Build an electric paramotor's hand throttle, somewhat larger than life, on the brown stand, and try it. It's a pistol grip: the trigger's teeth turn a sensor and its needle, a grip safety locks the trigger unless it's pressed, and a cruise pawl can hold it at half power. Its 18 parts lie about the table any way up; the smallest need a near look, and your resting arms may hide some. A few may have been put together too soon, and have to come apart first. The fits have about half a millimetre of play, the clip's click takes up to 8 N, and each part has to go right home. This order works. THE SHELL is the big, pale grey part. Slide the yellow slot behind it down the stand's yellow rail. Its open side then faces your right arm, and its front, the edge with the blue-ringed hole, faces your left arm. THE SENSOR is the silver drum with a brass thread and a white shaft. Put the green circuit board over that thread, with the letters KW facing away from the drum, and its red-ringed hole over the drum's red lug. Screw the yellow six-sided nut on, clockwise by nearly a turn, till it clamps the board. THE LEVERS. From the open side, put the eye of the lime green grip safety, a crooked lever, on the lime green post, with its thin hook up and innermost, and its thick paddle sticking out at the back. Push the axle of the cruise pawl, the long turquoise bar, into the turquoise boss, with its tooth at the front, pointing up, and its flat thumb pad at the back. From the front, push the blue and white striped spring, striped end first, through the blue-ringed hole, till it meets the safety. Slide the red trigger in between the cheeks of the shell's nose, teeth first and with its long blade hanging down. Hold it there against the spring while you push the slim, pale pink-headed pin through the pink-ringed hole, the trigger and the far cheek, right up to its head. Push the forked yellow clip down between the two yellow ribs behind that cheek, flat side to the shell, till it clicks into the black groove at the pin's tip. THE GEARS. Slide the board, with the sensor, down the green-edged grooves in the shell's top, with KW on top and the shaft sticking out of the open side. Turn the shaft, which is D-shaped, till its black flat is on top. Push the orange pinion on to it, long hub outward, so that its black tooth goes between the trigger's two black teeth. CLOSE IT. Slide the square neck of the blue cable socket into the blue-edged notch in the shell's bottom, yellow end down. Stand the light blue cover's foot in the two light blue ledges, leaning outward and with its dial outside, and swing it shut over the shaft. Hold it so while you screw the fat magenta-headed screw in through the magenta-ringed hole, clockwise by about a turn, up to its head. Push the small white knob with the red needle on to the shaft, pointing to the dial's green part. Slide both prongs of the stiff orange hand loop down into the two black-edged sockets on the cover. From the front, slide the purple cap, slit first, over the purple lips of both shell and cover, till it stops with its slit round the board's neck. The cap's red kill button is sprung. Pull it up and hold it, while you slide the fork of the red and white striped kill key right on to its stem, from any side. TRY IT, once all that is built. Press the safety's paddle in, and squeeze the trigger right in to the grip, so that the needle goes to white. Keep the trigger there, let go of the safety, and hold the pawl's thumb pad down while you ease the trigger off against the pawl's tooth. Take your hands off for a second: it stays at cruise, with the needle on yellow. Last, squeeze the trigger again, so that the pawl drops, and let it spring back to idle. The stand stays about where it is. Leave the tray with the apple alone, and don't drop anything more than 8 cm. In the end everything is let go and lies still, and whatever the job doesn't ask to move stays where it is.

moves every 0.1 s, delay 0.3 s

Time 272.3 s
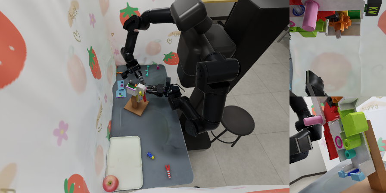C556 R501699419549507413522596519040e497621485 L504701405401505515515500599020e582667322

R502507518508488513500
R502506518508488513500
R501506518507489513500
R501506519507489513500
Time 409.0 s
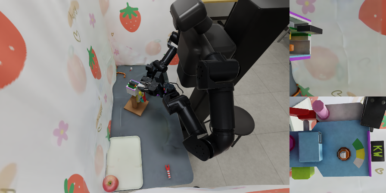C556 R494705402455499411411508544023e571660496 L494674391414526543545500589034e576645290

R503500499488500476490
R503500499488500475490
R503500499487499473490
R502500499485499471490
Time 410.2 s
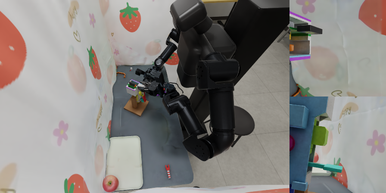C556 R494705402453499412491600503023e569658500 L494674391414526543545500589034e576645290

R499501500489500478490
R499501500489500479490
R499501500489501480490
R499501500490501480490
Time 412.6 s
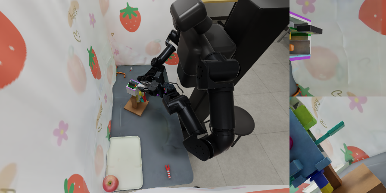C556 R493705402453500412547585476043e568659498 L494674391414526543545500589034e576645290

R503498499522500543500
R504499499522500543500
R503499498521500541500
R503499497520500539500
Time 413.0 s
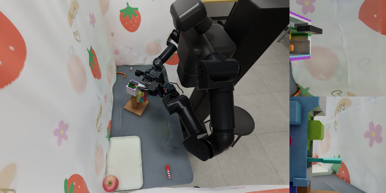C556 R492705402453499412488599505043e571659498 L494674391414526543545500589034e576645290

R503500498511500522500
R503501498502500504500
R502501499
hold
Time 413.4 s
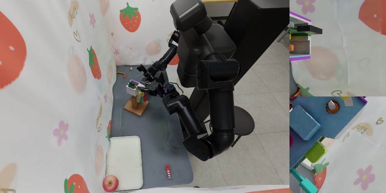C556 R492705402454498411437571532043e574659497 L494674391414526543545500589034e576645290

hold
hold
R503500498
R504499497
R503499497
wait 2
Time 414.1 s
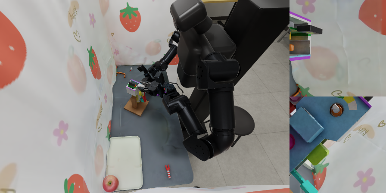C556 R493705402454498411436570532043e574659496 L494674391414526543545500589034e576645290

hold
R500500500499500500460
R500500500499500499460
R500500500500500499470
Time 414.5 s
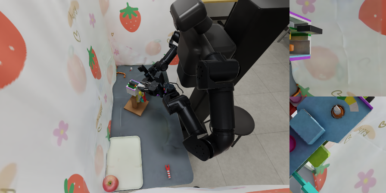C556 R494705401454498411436570532043e575659496 L494674391414526543545500589034e576645290

R500500500500500500478
R500500500500500500478
R500500500500500500478
R500500501496500493490
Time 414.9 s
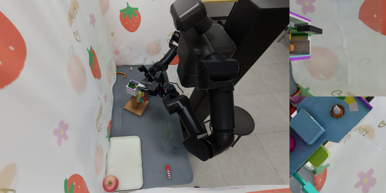C556 R494705401454498411437570532023e575659496 L494674391414526543545500589034e576645290

R500500501493500486490
R500499500492499484490
R500500500491499484490
R500500500491499484490
R500500500492500484490
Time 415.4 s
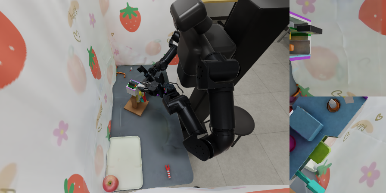C556 R494705401453498412447580526023e574659497 L494674391414526543545500589034e576645290

R500500500492500484490
R500499500492499484490
R501500500492499484490
R500500500500500500490
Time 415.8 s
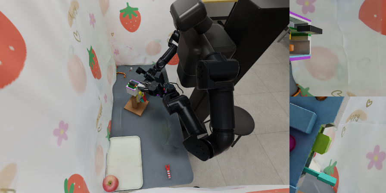C556 R494705401453498412468594515023e573659497 L494674391414526543545500589034e576645290

R500500500500500500490
R500500500498500496490
hold
hold
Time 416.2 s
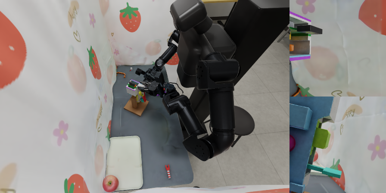C556 R494705401454498411480598509023e573659497 L494674391414526543545500589034e576645290

hold
R500500500496500492490
R500500500492500485490
R500500500500500500490
R500500500500500500490
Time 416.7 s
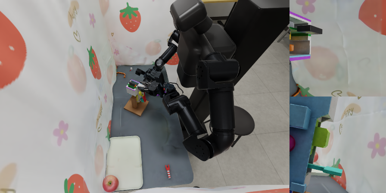C556 R494705401453499412485599507024e573659497 L494674391414526543545500589034e576645290

R500500500497500495490
hold
hold
hold
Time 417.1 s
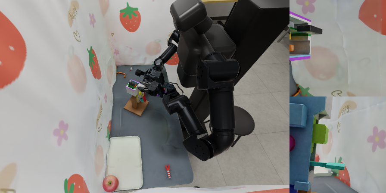C556 R494705401453499412492600503024e572659497 L494674391414526543545500589034e576645290

hold
R500500500500501500516 L500500500500500500516
R500500500500501500516 L500500500500500500516
R500500500500500500513 L500500500500500500514
L500500500500500500505
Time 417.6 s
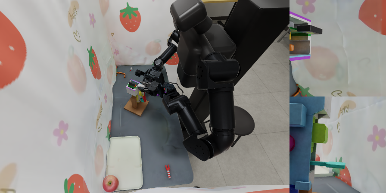C556 R494705401454498411493600502024e572659497 L494674391414526543545500589034e576645290

hold
hold
hold
hold
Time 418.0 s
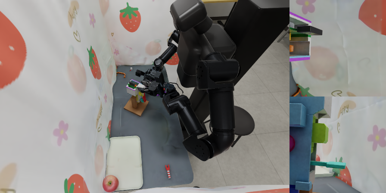C556 R494705401453498412494600501038e573659498 L494674391414526543545500589048e576645289

R503500515503502499500 L510497495
R506501530505504497500 L519494490
R507502524504503497500 L517496493
R500503520507505494500 L519496492
R490501523511509491500 L525493489
R486500528512511491500 L519497493
R486500527512511490500 L508501499
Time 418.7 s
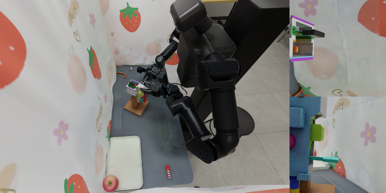C556 R494705410449506414498600508038e576655503 L500672388413525543544500590048e579641286

R485500526512510490500
R484499525511510491500
R483499525512510491500
R483499524512510491500
